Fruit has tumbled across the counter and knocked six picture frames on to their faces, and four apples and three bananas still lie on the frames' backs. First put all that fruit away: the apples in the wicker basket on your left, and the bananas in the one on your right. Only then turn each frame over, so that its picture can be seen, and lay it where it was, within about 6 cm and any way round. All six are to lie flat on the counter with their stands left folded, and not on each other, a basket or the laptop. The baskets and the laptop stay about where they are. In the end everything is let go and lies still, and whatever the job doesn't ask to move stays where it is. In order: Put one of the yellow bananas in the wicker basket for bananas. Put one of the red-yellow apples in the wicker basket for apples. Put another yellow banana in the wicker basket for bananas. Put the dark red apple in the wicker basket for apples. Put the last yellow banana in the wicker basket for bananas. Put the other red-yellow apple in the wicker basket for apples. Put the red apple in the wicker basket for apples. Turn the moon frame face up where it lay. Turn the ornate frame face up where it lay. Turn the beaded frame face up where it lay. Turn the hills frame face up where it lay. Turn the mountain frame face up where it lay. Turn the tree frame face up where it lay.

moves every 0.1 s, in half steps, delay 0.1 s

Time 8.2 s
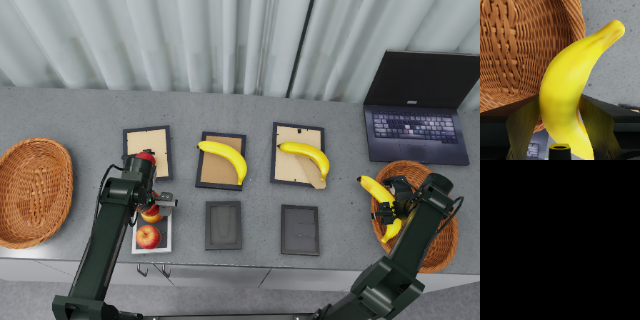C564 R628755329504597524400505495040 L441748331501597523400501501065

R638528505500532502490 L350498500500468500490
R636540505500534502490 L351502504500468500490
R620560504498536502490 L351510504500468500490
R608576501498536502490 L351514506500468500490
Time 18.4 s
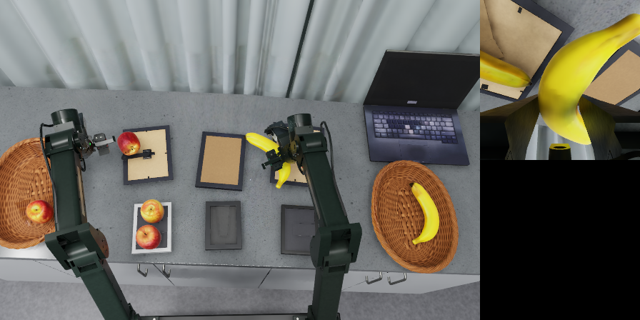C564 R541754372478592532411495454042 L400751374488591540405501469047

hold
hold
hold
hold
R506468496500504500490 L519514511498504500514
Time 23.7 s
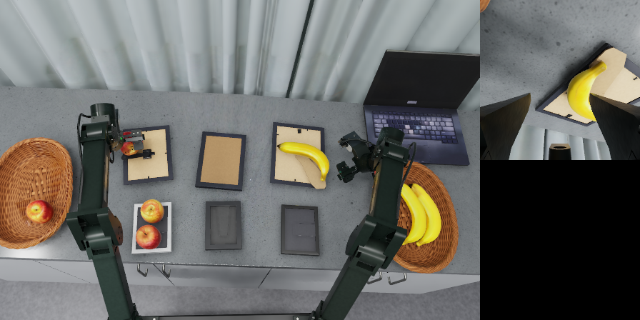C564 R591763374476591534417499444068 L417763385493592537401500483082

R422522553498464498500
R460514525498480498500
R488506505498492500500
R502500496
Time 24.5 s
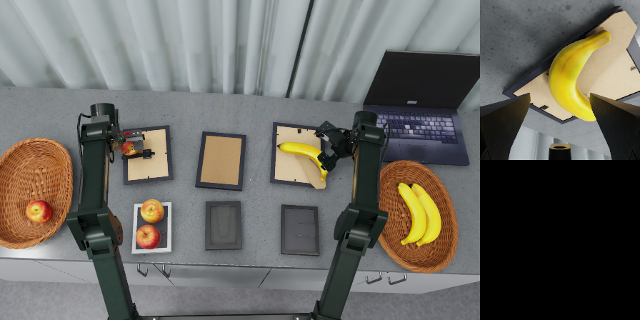C564 R581765381472591530427500431068 L417763385493592537401500483082

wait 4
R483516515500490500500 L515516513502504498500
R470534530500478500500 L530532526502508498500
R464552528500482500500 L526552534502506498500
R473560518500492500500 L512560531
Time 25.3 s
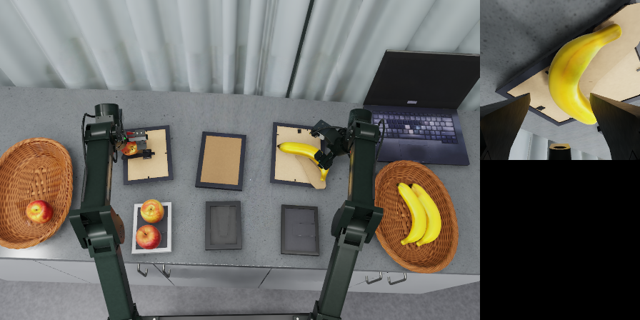C564 R577771385469592526434499425068 L421769388494593537401500486082

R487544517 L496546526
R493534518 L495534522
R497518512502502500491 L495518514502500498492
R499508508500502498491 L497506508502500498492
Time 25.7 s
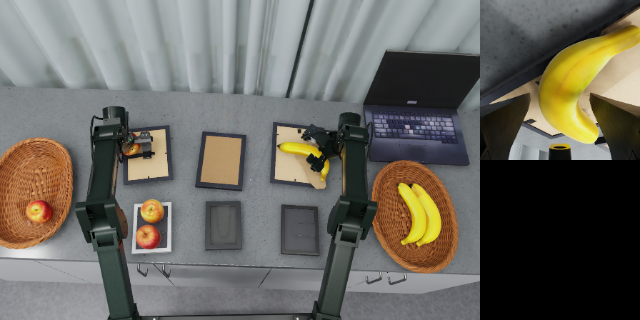C564 R574778387469591526435500424065 L420776392494593537401500486080

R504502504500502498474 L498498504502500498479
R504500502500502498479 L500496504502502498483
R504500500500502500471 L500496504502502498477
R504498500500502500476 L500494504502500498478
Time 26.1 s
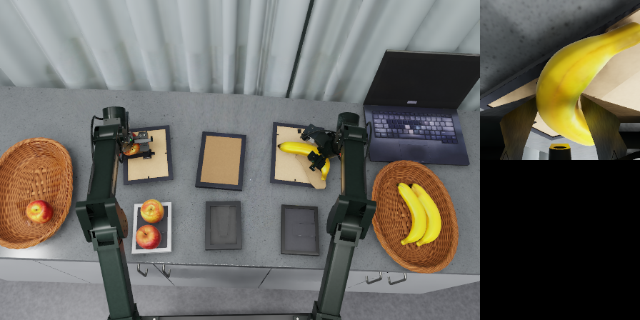C564 R574778387469591527435500424046 L420776392494592538401500485069

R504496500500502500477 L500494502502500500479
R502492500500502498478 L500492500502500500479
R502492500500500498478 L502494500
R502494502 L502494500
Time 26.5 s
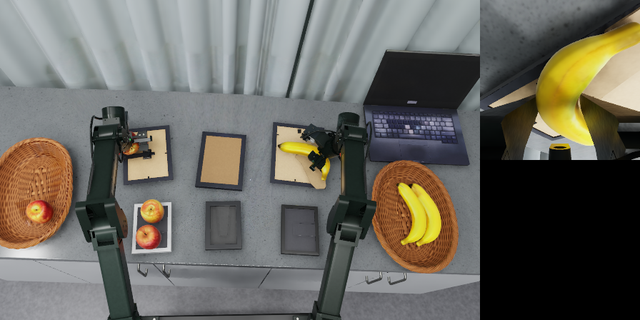C564 R574778387470592526434500425045 L420776392494592538401500485069

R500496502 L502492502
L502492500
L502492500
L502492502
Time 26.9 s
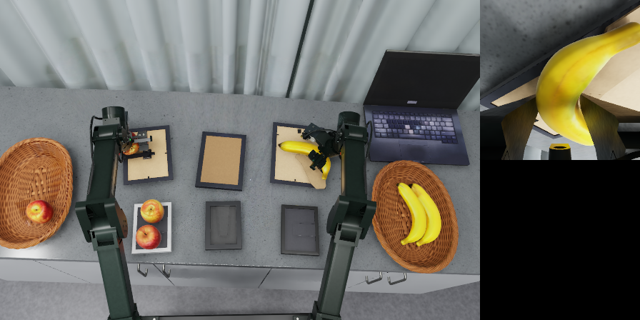C564 R575777387470591527434500425045 L420776392494592538401500485069

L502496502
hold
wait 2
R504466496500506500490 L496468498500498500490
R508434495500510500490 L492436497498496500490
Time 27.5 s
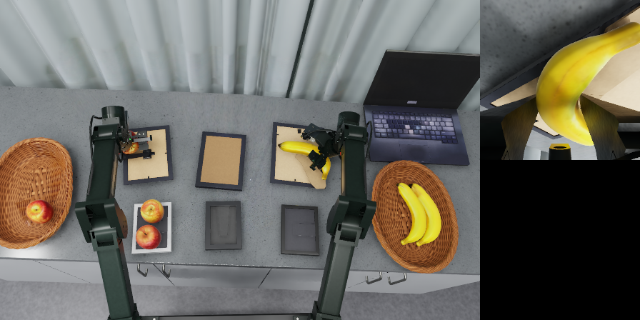C564 R575777387470592526434500425045 L420773392494592539401500485068

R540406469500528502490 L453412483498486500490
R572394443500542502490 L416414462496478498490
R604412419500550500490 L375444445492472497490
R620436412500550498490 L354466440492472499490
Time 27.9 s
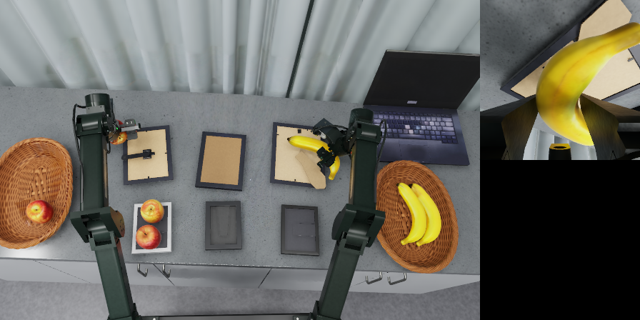C564 R585759378475592532420500440045 L407754390490590541403501475068

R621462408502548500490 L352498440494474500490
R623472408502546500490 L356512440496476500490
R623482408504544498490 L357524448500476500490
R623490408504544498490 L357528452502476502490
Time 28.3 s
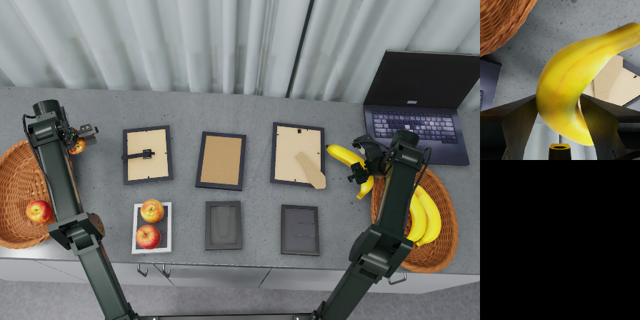C564 R608754358486592537406499466045 L378754378483591537410500457068

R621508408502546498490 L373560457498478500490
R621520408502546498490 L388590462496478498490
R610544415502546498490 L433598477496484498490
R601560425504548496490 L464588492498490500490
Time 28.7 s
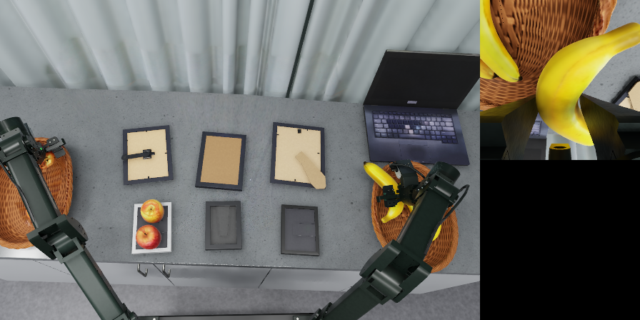C564 R630759340497592539400499495045 L357768370479593532417500444068

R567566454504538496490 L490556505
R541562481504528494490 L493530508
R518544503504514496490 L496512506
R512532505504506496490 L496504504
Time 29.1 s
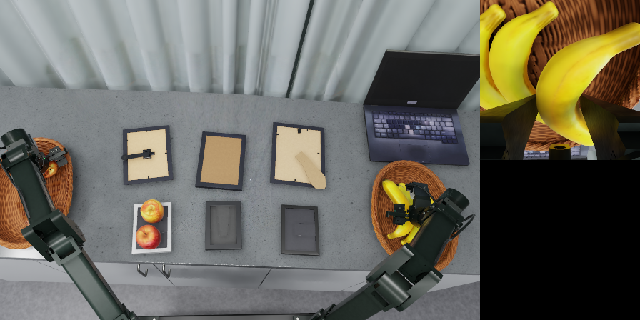C564 R637772333504592538401499513045 L357777371479592532417500444068

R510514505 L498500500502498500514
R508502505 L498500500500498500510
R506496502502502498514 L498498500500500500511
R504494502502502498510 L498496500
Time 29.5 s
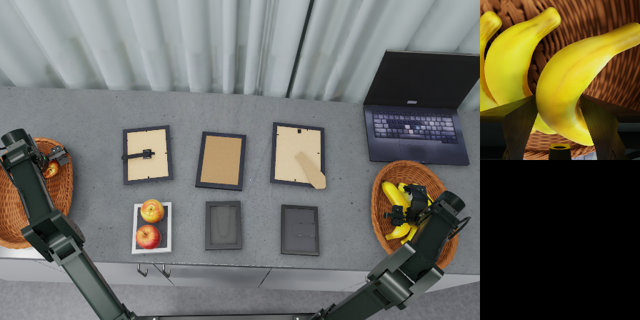C564 R638774333505592539401500513046 L356776371478592533418500443079

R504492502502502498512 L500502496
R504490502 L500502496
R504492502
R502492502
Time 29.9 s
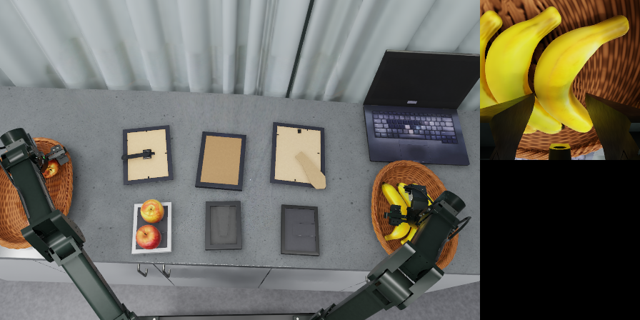C564 R638774333506592539401500514058 L356776371478592533418500443080

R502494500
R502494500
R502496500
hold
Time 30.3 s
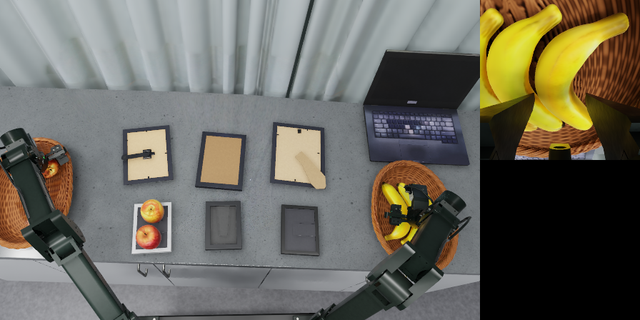C564 R638774333506592540401500514058 L356776371478592533418500443080

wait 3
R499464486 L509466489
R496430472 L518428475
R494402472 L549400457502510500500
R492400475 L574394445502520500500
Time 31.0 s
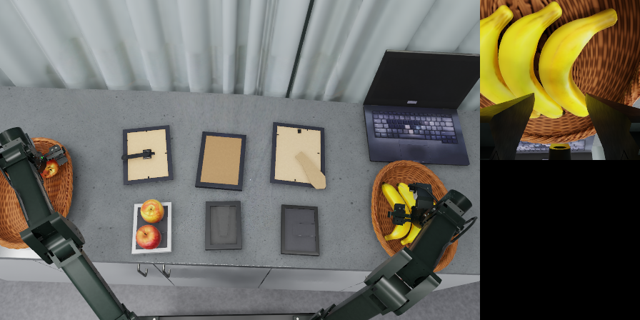C564 R639762330508591541401502515058 L360766366479592532417500444080

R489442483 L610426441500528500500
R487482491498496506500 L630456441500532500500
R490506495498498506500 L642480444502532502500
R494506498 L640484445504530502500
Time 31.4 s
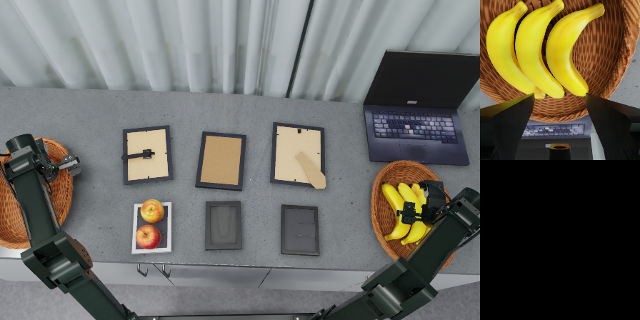C564 R638754328507591540401501515058 L383756352486593534409501459080

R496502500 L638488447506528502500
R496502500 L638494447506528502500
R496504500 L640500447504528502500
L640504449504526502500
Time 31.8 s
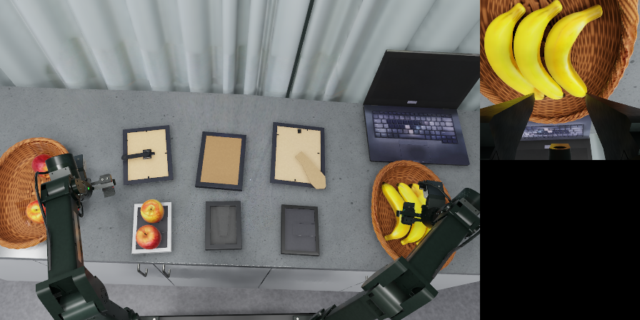C564 R638754328506591540401500515058 L411756341492593537403501478080

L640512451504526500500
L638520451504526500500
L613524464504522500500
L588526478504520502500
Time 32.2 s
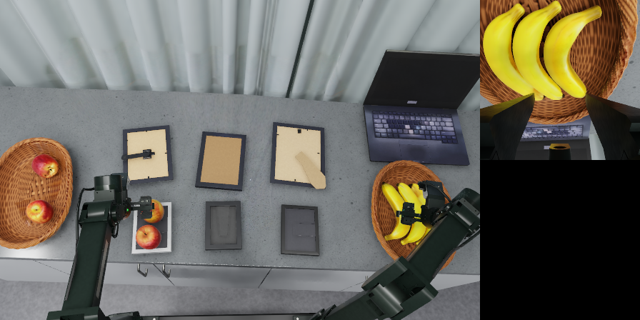C564 R638754328506591540401500514058 L437760330501593538400502497080

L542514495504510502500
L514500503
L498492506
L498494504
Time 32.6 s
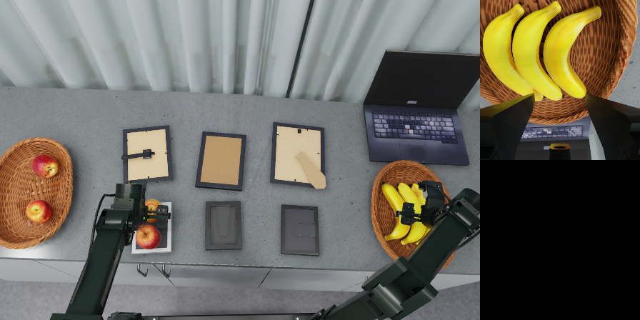C564 R638754328506591540401500514058 L443762329502593538400502502080

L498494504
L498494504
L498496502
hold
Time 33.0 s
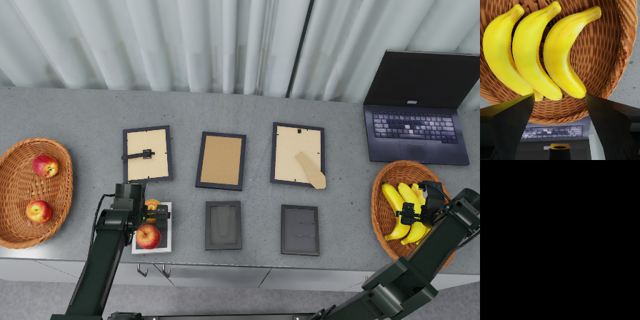C564 R638754328506591540401500514058 L442762329502592539400501501080

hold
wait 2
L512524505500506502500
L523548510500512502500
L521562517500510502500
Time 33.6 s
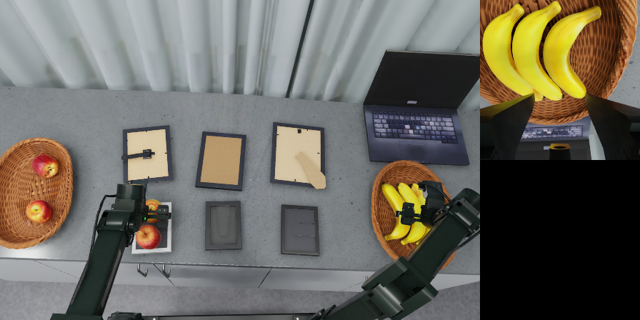C564 R638754328506591540401500514058 L444766330502592539400500504080

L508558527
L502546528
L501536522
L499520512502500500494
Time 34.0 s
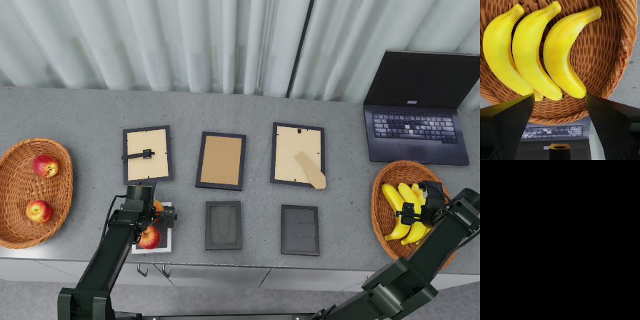C564 R638754328506591540401500514058 L446775334502592539400500505080

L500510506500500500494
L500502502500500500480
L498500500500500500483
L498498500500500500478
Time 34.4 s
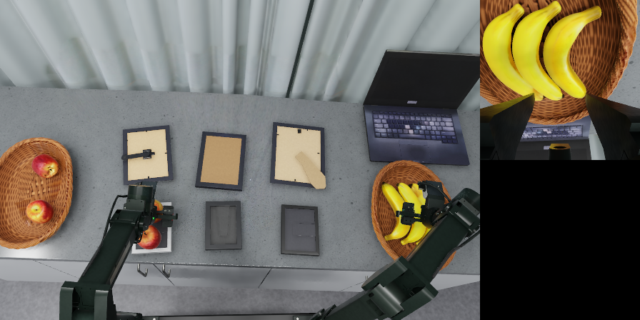C564 R638754328506591540401500514058 L446776334502592539400500505067

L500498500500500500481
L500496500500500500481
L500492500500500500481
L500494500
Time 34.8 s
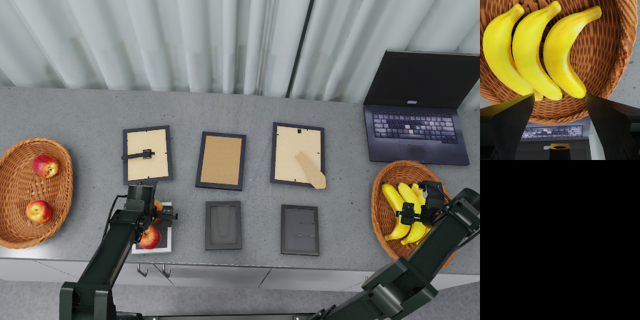C564 R638754328506591540401500514058 L446776334502592539400500505066

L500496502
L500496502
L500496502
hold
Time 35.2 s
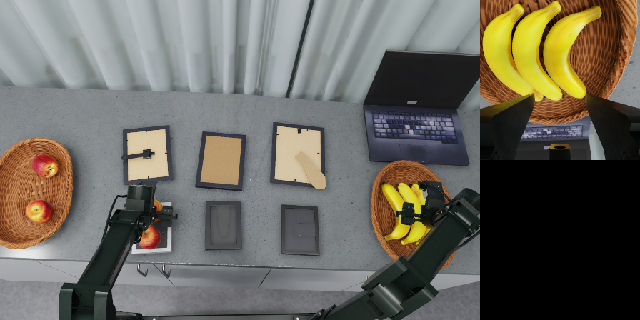C564 R638754328506591540401500514058 L446776334502592539400500505066

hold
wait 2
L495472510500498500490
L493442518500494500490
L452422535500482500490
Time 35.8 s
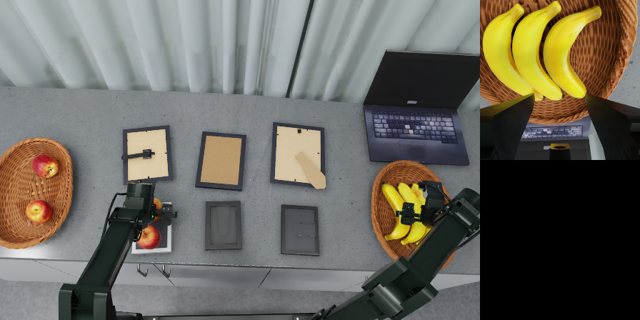C564 R638754328506591540401500514058 L445770337502591540400500505066

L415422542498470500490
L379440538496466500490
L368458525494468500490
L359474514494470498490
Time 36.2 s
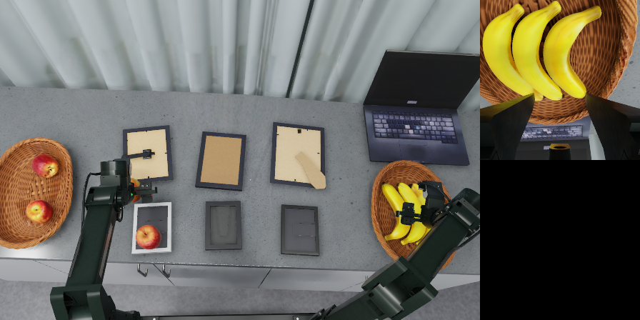C564 R638754328506591540401500514058 L424756345493591540401500483066

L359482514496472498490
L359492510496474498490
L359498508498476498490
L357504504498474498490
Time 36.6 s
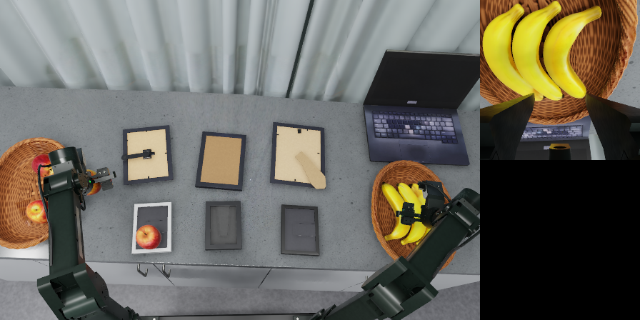C564 R638754328506591540401500514058 L396753348484592537407499463066

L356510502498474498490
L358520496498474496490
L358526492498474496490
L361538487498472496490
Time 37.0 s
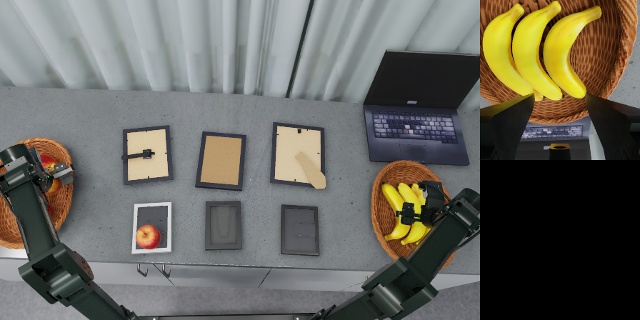C564 R638754328506591540401500514058 L367754348478592533416499446066

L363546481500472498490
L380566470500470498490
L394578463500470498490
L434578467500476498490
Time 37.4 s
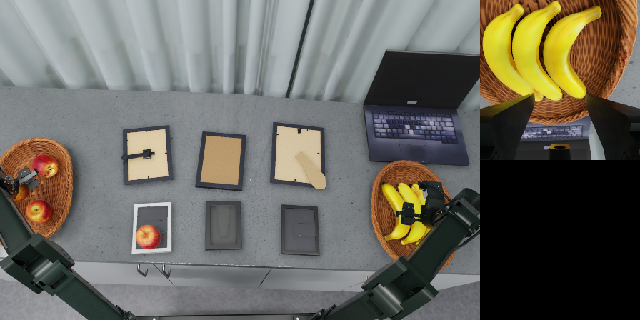C564 R638754328506591540401500514058 L344765342473592528427500431066

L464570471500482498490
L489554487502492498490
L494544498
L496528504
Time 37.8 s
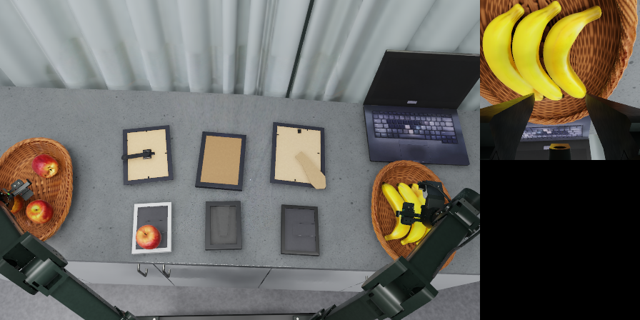C564 R638754328506591540401500514058 L339774338471592526433500426066

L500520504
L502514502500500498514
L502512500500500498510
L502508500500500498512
